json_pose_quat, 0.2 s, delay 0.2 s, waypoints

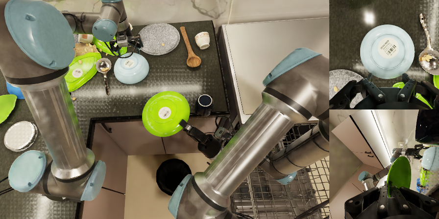R 307 -71 122, 18 79 58, 33 51 -80, 7. L 622 291 29, 0 0 -100, -44 90 0, 88. Camera 38 -145 794, 40 20 -89, 32 -95 -7
{"right": {"position": [0.307, -0.071, 0.122], "rotation": [0.868, -0.458, 0.002, -0.193], "gripper": 0.007}, "left": {"position": [0.622, 0.291, 0.029], "rotation": [0.002, 0.224, -0.975, 0.000], "gripper": 0.088}}

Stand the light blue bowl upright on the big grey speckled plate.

{"right": {"position": [0.285, -0.139, 0.144], "rotation": [0.783, -0.516, -0.315, -0.146], "gripper": 0.000}, "left": {"position": [0.514, 0.236, 0.030], "rotation": [0.001, 0.223, -0.975, -0.003], "gripper": 0.087}}
